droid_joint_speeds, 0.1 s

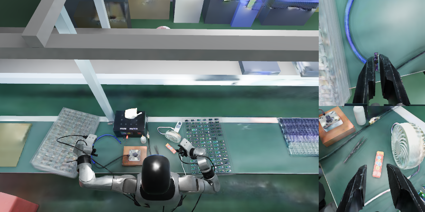R joints -6 -44 -16 -50 30 73 53, 223 -120 115, 41 67 -62, 82 -56 -7, 27. L joints -25 108 -32 14 -57 50 -54, 209 388 93, 22 -9 -97, -26 -96 3, 5. Camera -96 2 1186, 50 -1 -87, 0 -100 1

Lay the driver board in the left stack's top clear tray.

[-0.48, 0.05, 0.90, 0.11, -0.06, -0.17, -0.24, 0.69, -0.20, -0.35, 0.08, 0.66, 0.33, 0.45, -0.09, 1.00]
